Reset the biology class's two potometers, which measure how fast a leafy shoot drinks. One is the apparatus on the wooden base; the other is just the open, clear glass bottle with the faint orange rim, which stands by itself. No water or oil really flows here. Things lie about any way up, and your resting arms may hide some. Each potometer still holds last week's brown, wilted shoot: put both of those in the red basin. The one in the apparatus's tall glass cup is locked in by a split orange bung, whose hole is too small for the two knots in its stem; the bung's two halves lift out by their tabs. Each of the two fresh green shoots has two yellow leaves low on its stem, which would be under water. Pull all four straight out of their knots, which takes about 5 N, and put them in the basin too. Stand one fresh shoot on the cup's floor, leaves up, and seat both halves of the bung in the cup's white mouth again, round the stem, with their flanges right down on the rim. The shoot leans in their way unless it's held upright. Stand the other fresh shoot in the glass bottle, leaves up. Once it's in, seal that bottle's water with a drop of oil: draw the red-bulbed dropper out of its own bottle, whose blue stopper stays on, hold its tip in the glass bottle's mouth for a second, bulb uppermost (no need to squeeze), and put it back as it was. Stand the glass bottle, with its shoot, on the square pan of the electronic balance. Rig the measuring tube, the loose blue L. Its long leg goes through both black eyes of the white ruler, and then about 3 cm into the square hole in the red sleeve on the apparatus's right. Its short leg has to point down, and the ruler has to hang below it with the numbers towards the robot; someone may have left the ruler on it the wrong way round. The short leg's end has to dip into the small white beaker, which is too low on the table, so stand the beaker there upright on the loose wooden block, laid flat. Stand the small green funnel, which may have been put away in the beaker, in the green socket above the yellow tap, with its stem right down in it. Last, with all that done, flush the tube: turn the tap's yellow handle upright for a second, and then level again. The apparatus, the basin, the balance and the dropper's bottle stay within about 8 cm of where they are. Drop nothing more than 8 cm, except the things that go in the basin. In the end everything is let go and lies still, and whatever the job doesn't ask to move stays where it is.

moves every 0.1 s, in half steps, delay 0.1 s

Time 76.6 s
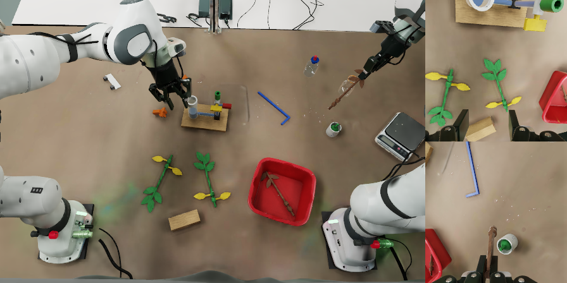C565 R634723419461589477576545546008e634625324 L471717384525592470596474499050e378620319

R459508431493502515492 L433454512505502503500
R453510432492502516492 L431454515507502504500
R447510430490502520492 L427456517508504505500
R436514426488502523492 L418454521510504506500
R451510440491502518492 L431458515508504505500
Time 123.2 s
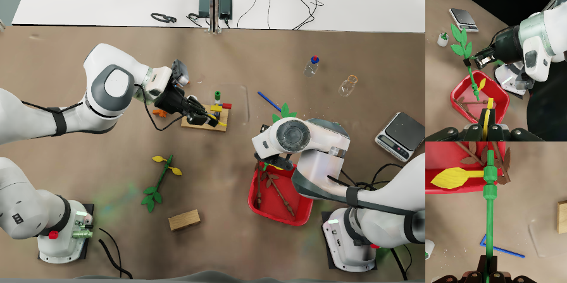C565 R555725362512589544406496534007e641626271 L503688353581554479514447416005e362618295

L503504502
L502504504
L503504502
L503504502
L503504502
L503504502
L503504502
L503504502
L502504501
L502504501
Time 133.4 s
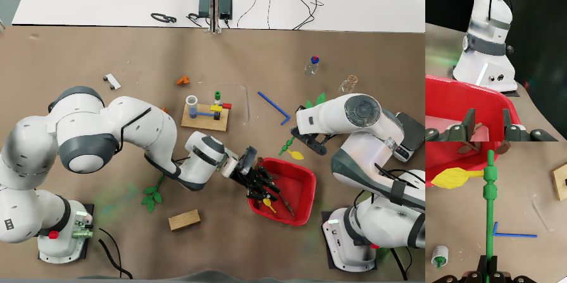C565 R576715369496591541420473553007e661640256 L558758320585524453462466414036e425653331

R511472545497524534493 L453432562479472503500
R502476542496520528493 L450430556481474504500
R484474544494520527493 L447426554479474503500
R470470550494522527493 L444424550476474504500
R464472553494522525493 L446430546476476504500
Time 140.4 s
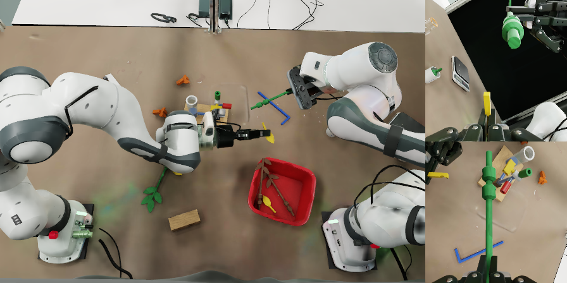C565 R561701390469588537458453578007e653628272 L548722363599506512510412454006e405634329

R498506506 L496496495503498495494e495500508
R498504506 L498494496503498495494e495500508
R498502506 L496494500503498495494
R498500506 L494494501503498495494
R498498506 L493494503503498495494
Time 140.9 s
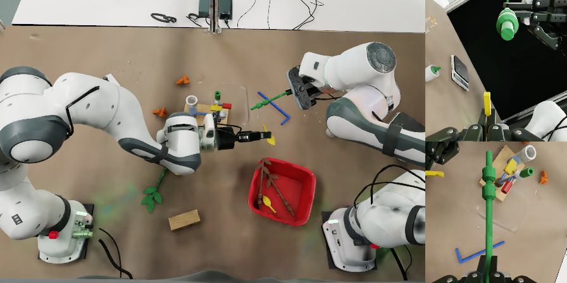C565 R561702390470588537458453578007e652628272 L548723361599505512510412454006e405634329

R500498504 L493494503503498495494
R500496504 L493494503503498495494
R500496504 L494494501505498496494
R500496504 L494494501505498496494
R500498504 L494496501
R500498504 L494496501
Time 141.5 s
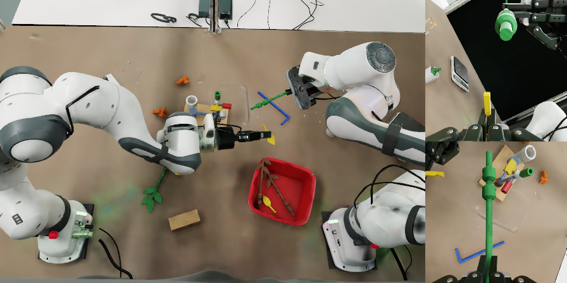C565 R561702391470588537458453578007e652628272 L548722362599505512510412453006e405634330

R500498504 L494496501
R500498504 L494496501
L494496501
L494498498
L494498498
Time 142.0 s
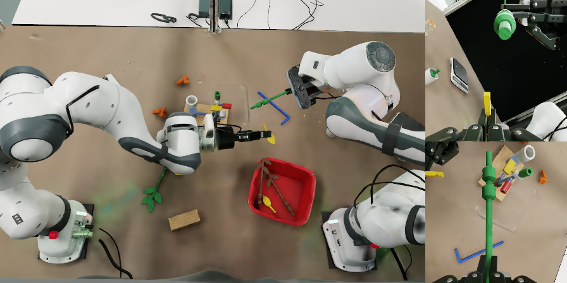C565 R561702391470588537458453578007e652628273 L548722362599504512509412453006e405634330

L497498498
L497498498
L497498498
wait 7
L514482478502500501494
L530468457504500505494
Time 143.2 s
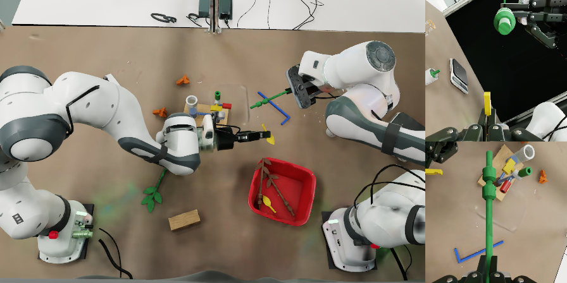C565 R561702391470588537458453578007e652628273 L548722362599503513509413452006e405634330

L529468459504502505494
L541468448510502514494
L548470443516502522494
L543476452515502521494
L542480453515504521494
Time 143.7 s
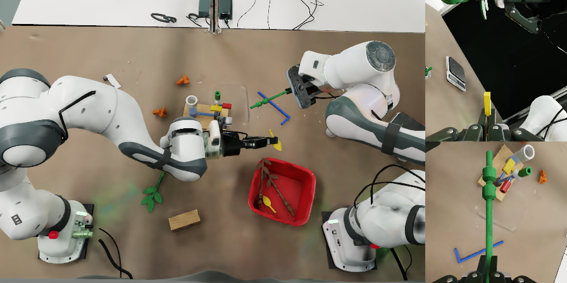C565 R561702391470588537458453578007e652628273 L553717353599507513512416448006e405633326

L537488462515502521494
L532496473514502519494
L530498476513500518494
L528500478511498516494e532504421
L526500478511498516494e534506410
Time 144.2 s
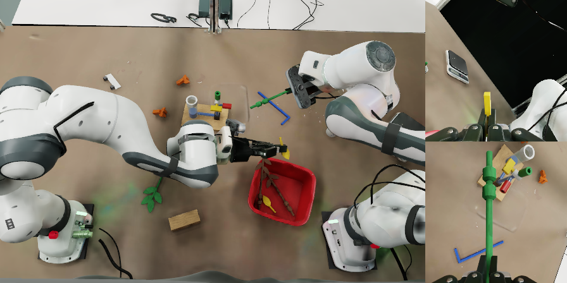C565 R561702391470588537458453578007e652628273 L558716346598515510518423439006e408632319

L531500467511498519494
L536500459512500522494
L549512446516502527494
L560528444521504530494
L565542447523504531494
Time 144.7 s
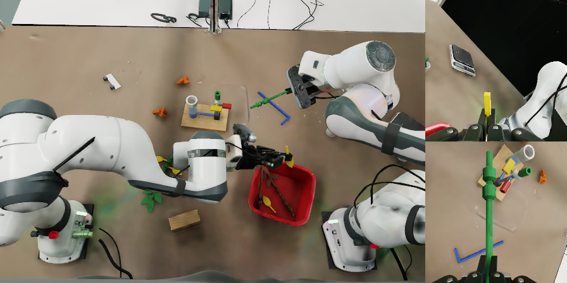C565 R561702391470588537458453578007e652628273 L562716337596526510525433431006e413633305

L564550453525506528494
L558548461523506524494e570566443
L548538476519504519494e558558442
L542532479515502517494
L536524481513502513494
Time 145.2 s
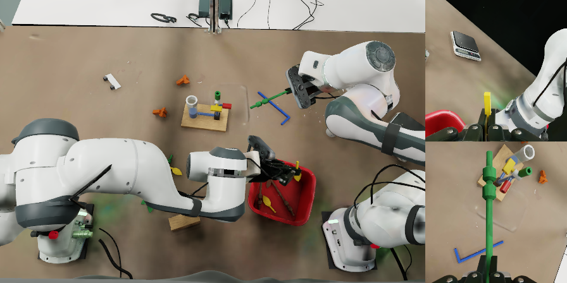C565 R561702391470588537458453578007e652628273 L569723329592537510531444423006e420640299

L534518484511500512494
L528514490510500511494e530540460
L525510490508500510494e526536460
L524510489506500509494
L524512485507500507494
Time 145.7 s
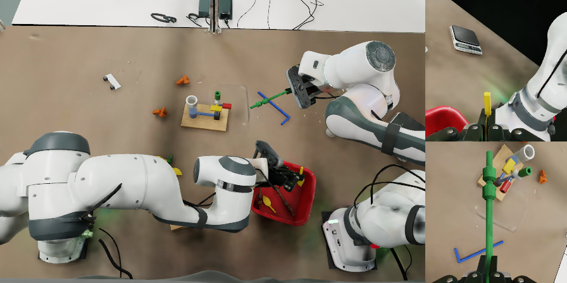C565 R561702391470588537458453578007e652628273 L572728326590542509532450420006e425645294

L522510488507498507494
L520504494507498507494
L517498496506498506494
L516494498505498503494e512520477
L514494497e510516478
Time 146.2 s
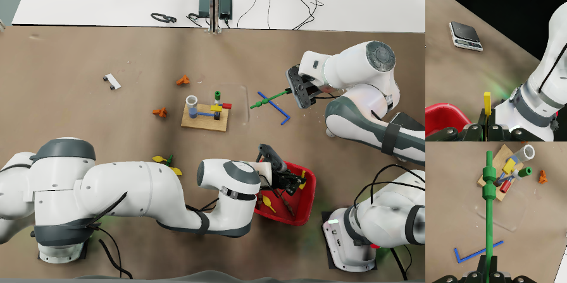C565 R561702391470588537458453578007e652628273 L574730324589544510532452418006e427648292

L512496496
L512496493
L512494496
L512492496
L511492498
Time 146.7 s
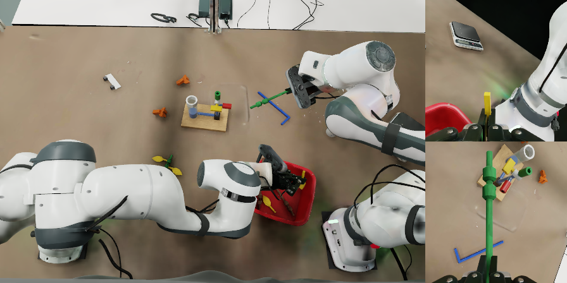C565 R561702391470588537458453578007e652628273 L574730324589544510533453418006e427648291

L512492496
L512492496
L512492496
L512492496
L512492496503498502530
L509496497503498502530
L507498497501498503528
L504500500501498503520
L503500502501498503511
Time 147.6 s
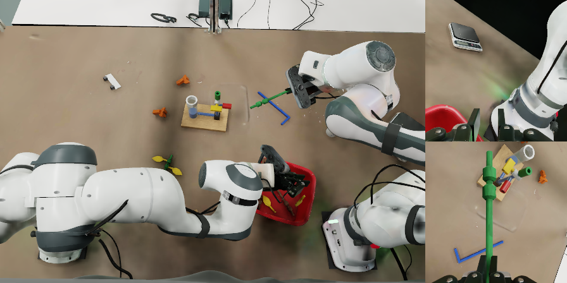C565 R561702391470588537458453578007e652628273 L575729324589544510533453418025e427649290

hold
hold
hold
hold
hold
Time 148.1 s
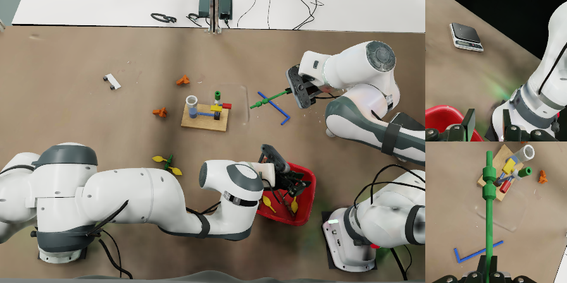C565 R561702391470588537458453578007e652628273 L575729324589545511533454418036e428649290

hold
hold
hold
hold
hold
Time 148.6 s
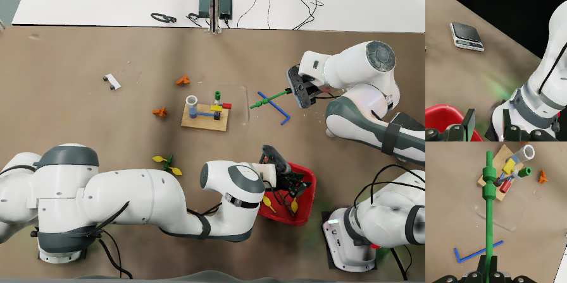C565 R561702391470588537458453578007e652628273 L575729324588545511534454418036e428649290

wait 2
L475496520497498501500
L453490536
L448490536496498502500
L431482541495498504500
L419476541495500504500
L406474542492500505500
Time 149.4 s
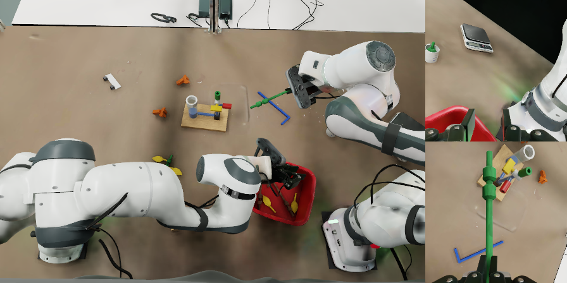C565 R561702391470588537458453578007e652628273 L572730330587547514537455419036e427648291

L419476526492502502500
L416476524492502502500e435434520
L413478525492502502500e431436522
L405480529491502503500
L421484523490504501500
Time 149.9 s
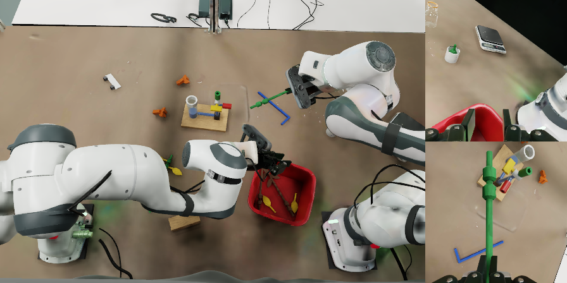C565 R561702391470588537458453578007e652628273 L559726341585551516542456421036e419639296

L417482525490504501500
L414482523490504501500
L404480527489502502500
L420482513488504500500
L418480514488504500500
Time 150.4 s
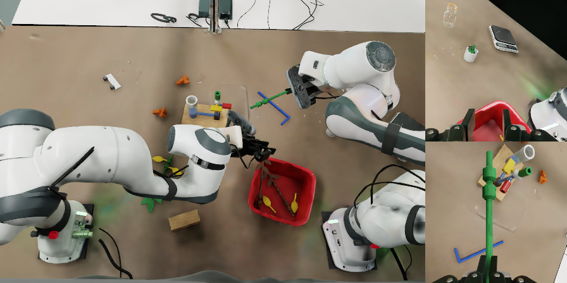C565 R561702391470588537458453578007e652628273 L547724351582554517545456423036e411632301

L413482513488504500500
L404482519488502500500
L420486510488504500500
L415486510488504500500
L411486509488504500500
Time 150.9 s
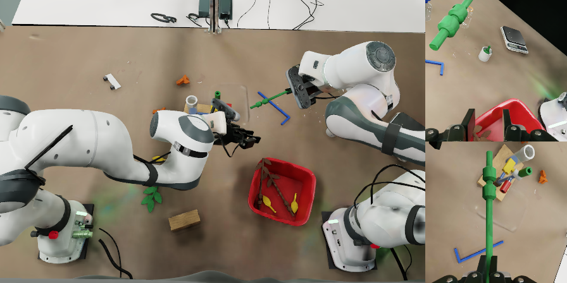C565 R561702391470588537458453578007e652628273 L535721359580557518548455425036e402627305

L401486513487502501500
L419488505488504500500
R490484501 L414486504488504500500
R479466503 L410488504488502500500
R471450505501500498493 L401488510487502501500
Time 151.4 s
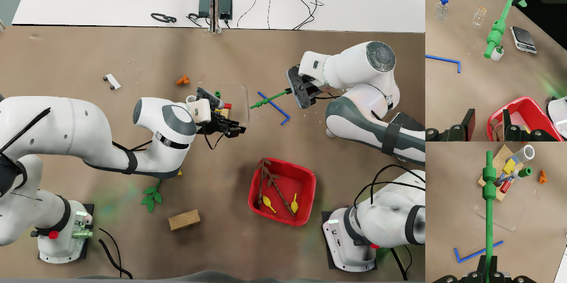C565 R560702391470588537458453578007e652628273 L523718366578559519551455427036e393623307

R472454506 L415492503487502501500
R465442506499502497493 L411492505487502501500
R459434509498502496493 L407492504487502501500
R449424513499504494493 L396492510487502501500
R455440514496504495493 L412496500487502501500
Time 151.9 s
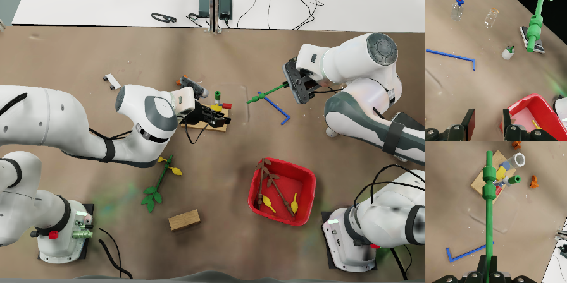C565 R557693391469587539456451575007e651628272 L512715372577561519554455429036e383620309

R450440515497504493493 L408496498487502501500
R445440519499504490493 L407498497486502503500
R439432520501502487493 L396498502486500503500
R449446520500504488493 L413502494487500501500
R446448525504504483493 L409500494486502500500
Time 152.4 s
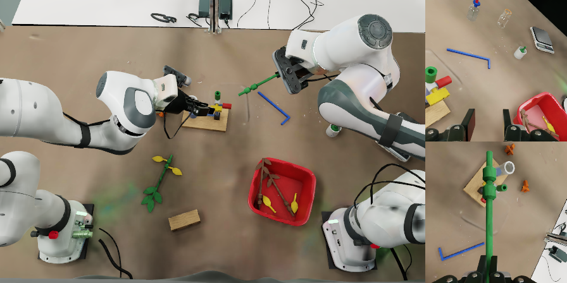C565 R548680392472587541453450573007e646625275 L497712381574564521558456431036e370618311

R442450527507502478493 L406502492484502502500
R434444529511500476493 L397502498483502504500
R445456526507502481493 L414504485484502502500
R444466528509502479493 L414504483484502502500
R444474531509502475493 L410504480484502502500
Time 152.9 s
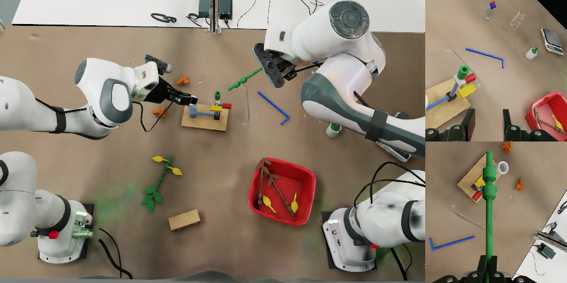C565 R538671393480587546445451568007e639623280 L483709388572566522561456434036e358618309

R437474531511502472493 L400504488485502505500
R445480526509504479493 L418508483486502503500
R441488529509502479493 L417506485486502503500
R442496531511502476493 L415506484486502503500
R437500531511502472493 L406506492485502505500
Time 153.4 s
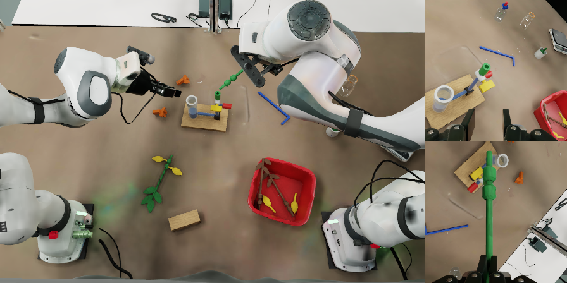C565 R530668395491585551435456562007e631621287 L469707393569569522564456436036e349619304

R445502526509504479493 L424508485486502503500
R439512528509502479493 L423506486486502503500
R440520530510502478493 L420506487486500503500
R433528531512502474493 L412506493485500505500
R443524525509504479493 L429508485486500503500
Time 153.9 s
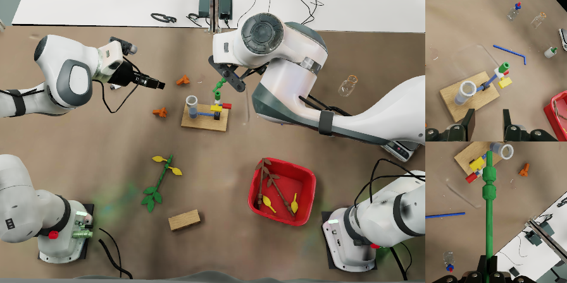C565 R521671397502582557426463557007e621620295 L455704399566571523567457439036e344620298

R439534525509504479493 L429508488486502503500
R436544525509502479493 L427506491486502503500
R430554524509502475493 L419506500485500505500
R439544518507504481493 L434504496484500502500
R438552519506504483493 L434500496486500500500
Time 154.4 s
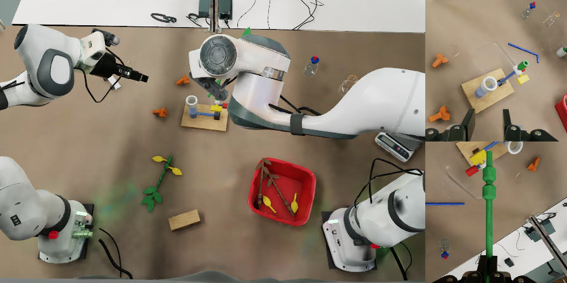C565 R513679400514578561419473552007e611622305 L441703405563574523570459442036e342621293

R439556520508504484493 L429500495484502502500
R437566521510504480493 L419498500484500502500
R447552516507504485493 L436500492486502500500
R444558514507504485493 L433500486486502500500
R445562515507504485493 L428500480487502501500
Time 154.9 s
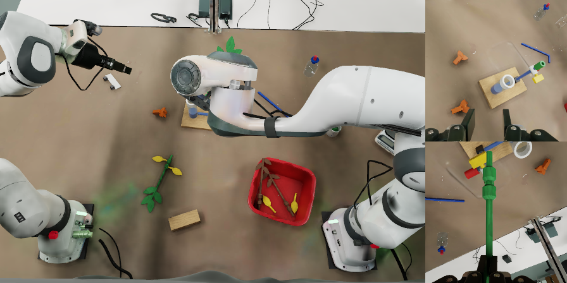C565 R506690401521574564415481550007e602626313 L429701410560576524573459445036e341622290

R443570515510504485493 L416498479486502503500
R451556514508506488493 L435500475487502501500
R451562514506506490493 L432498468487502499500
R450566515508506488493 L428498463487502499500
R449574517510504488493 L418498461486500500500
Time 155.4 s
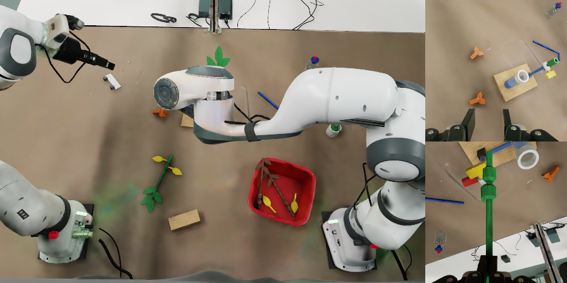C565 R499703402528571565413490548007e591632320 L414698413556579524576461448036e340623285

R455560514508506491493 L437500462487502499500
R454564513508506491493 L437500454489502498500
R454566513509506489493 L433500450489504498500
R450572515510504488493 L421500445488502500500
R456560512510506492493 L441502448488504497500
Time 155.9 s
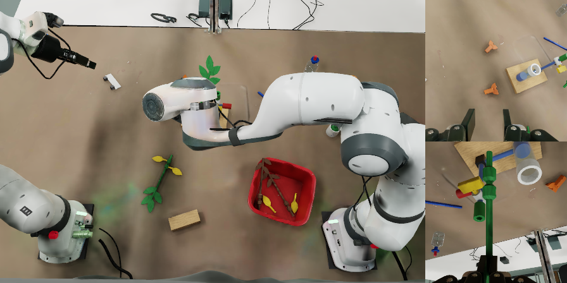C565 R493715404533567566412497547007e582640325 L399696412553581524579463452036e339625279

R459556512510506492493 L440500445489504498500
R464550512512506493493 L439500444489504498500
R462548511512504493493 L426500441489504498500
R467538510510504495493 L445502445491506496500
R474522507509506497493 L443500444491506496500
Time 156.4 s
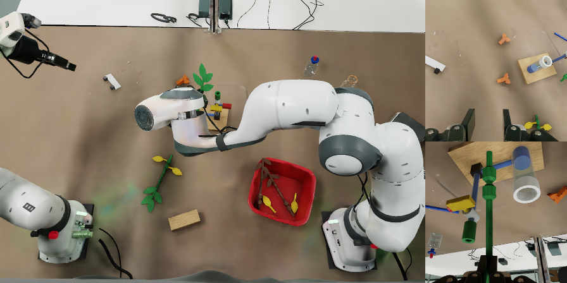C565 R488726405536565567412502547007e574648327 L383694408550583525582464456036e339627272

R481508507510506499493 L446502444491508496500
R484498506509506501493 L445502445491508496500
R487496506509504501493 L451504447493508496500
R488498504510504499493 L473506454494510494500
R489500502510504499493 L480508457494512494500
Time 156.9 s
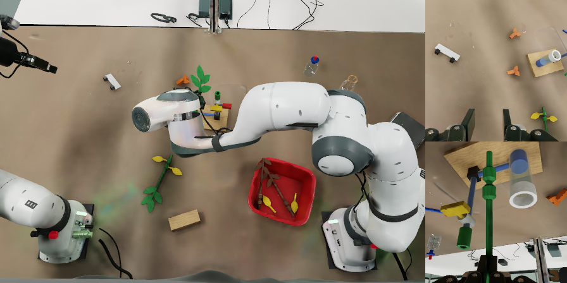C565 R487728405537565567412502547007e572651328 L372693404548584525584465459036e340629267

R489500502510504499493 L487508458493512496500
R489500502510504499493 L487510458492512495500
R491500503510504499493 L490508460492512495500
R491500503510504499493 L492508461493512493500
R490502501507504500493 L493510462494512494500
